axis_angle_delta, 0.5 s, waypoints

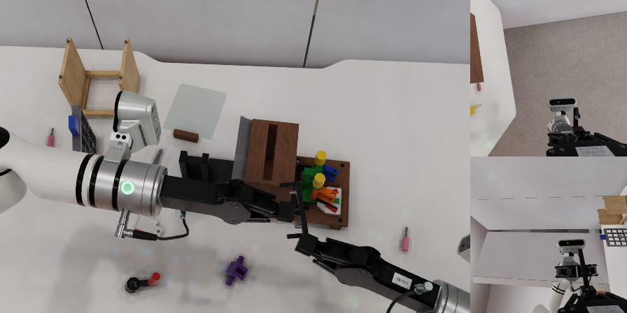R 253 -17 269, 37 92 8, 8 5 -100, 6. L 287 2 273, -12 -99 -5, -8 -4 100, 2. Camera 94 51 776, 46 2 -89, 4 -100 0

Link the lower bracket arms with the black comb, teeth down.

right position: 0.1 -0.1 -0.2; rotation: -0.67 -0.15 -0.72 0.1; gripper: 0.0
left position: 0.1 0.0 0.1; rotation: -0.90 -0.09 0.42 0.3; gripper: 1.7
